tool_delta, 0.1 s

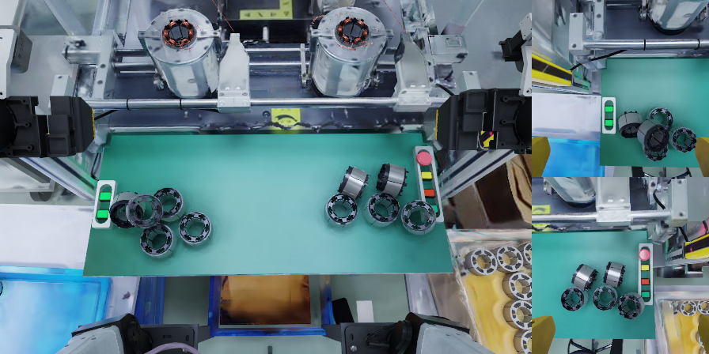R 277 409 223, -1 89 46, 100 1 1, 94. L -277 401 219, -3 87 49, 100 2 1, 94. Camera 722, 0 94 35, 100 0 0

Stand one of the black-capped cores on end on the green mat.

R494495506500500500500 L494504504499500508500
